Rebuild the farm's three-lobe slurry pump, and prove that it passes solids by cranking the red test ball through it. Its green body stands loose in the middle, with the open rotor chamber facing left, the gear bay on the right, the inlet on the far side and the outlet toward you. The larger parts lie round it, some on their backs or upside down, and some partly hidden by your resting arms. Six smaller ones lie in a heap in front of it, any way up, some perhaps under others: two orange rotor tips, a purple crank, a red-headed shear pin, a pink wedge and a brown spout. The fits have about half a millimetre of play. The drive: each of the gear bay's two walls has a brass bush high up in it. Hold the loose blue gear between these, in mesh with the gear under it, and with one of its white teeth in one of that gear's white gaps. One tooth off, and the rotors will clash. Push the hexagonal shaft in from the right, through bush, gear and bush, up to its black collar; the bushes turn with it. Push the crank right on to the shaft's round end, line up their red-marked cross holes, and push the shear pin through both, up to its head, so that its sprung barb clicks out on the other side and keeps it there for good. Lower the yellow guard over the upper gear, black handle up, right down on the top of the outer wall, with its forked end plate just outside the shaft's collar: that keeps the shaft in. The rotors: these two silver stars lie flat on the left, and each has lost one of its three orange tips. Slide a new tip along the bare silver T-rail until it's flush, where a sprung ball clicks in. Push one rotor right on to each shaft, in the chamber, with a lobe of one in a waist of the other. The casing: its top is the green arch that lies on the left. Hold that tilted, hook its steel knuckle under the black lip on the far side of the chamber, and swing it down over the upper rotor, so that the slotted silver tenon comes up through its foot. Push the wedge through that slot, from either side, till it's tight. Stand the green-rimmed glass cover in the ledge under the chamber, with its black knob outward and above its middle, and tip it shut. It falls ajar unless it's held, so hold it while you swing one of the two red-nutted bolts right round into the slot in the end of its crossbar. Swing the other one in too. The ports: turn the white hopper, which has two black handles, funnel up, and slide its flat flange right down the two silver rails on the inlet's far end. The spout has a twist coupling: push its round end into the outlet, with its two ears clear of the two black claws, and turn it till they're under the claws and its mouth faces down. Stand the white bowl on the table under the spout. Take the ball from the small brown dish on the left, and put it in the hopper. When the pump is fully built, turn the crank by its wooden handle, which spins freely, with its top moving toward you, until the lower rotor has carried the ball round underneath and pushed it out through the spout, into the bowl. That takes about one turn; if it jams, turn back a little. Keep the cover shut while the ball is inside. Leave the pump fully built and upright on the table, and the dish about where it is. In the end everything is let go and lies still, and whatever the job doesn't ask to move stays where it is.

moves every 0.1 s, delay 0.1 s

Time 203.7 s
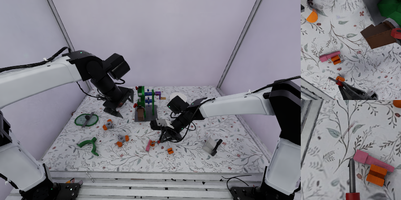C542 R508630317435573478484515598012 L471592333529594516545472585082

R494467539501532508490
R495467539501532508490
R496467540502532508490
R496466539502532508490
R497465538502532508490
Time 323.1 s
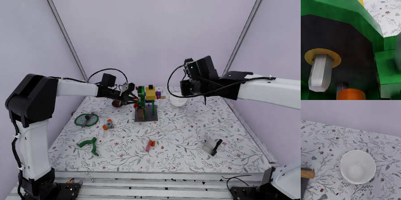C542 R542582365493553585598489515048 L477614375589544510502520402026

L504494506503498499490
L504496505503498499490
L504498505503499499490
L503500505504499499490
L502502505504499500490
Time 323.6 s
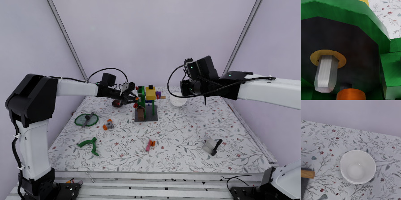C542 R542582365493553585598489515048 L477614376589544511503520402026

L502503505504499500490
L501504505503499499490
L501505504503499499490
L503504504503500499490
L505502502
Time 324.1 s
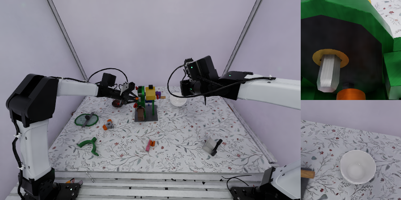C542 R542582365493553585598489515048 L477614376589544512503521402026

L505503501502500498490
L504505501502501496490
L504505501502501494490
L502505499502502493490
L500506498501502492490
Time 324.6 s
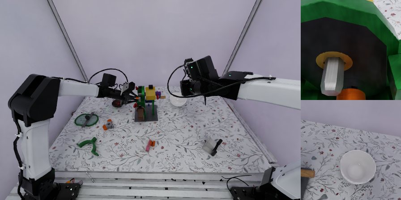C542 R542582365493553585598489515048 L479614377591540512503522403026

L499506499501502492490
L499506498500502492490
L498506497499502492490
L497506497499502492490
L496506497499502491490
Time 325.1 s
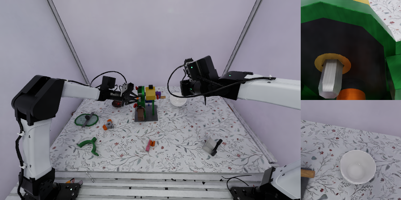C542 R542582365493553585598489515048 L479614377594532511503524403026

L497504497499502493490
L497501497499501495490
L499500498498500497490
L501500500
hold
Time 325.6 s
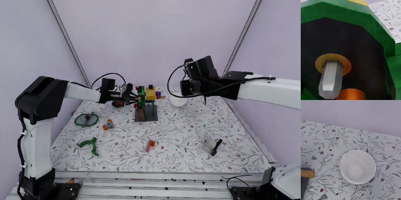C542 R542582365493553585598489515048 L480614377596527510503523403026

hold
hold
hold
hold
hold
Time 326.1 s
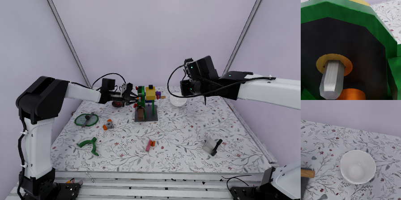C542 R542582365493553585598489515048 L480614377596526509503522402026

hold
hold
hold
hold
hold
